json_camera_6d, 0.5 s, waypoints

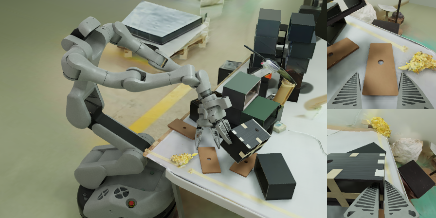R 321 152 1662, 45 89 -4, -65 29 -70, 12. L 240 209 1868, 4 99 -14, -100 4 -5, 110. Camera 1264, 0 -83 -56
{"right": {"position": [0.321, 0.152, 1.662], "rotation": [0.617, -0.340, -0.710, -0.647, 0.294, -0.703], "gripper": 0.012}, "left": {"position": [0.240, 0.209, 1.868], "rotation": [0.045, -0.145, -0.988, -0.998, 0.038, -0.051], "gripper": 0.110}}

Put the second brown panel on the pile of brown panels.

{"right": {"position": [0.321, 0.152, 1.662], "rotation": [0.618, -0.341, -0.709, -0.646, 0.294, -0.704], "gripper": 0.000}, "left": {"position": [0.238, 0.223, 1.874], "rotation": [0.041, -0.129, -0.991, -0.999, 0.028, -0.045], "gripper": 0.111}}
